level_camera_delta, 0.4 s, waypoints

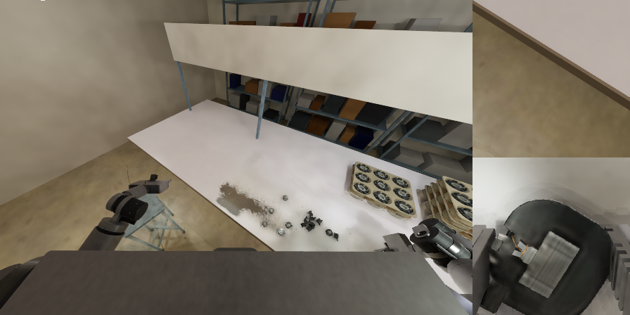R 769 862 107, -22 98 2, 8 -1 100, 34. L -421 646 429, 1 66 75, 100 -1 -1, 78. Base. Camera 890, 0 72 69, 100 -1 0

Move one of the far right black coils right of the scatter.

R500504501500500500466 L500500500500500500499 B500500500
